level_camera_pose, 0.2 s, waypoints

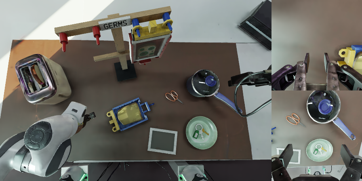R 390 393 84, 5 100 1, 100 -5 -1, 88. L -253 661 -56, -1 100 5, 92 -1 40, 36. Camera 763, 2 99 15, 100 -2 0
R597598271505600501600495499088 L437665236499600505592499540036

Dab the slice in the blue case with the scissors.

R597598271505600501600495499089 L438667237500600500592500539035
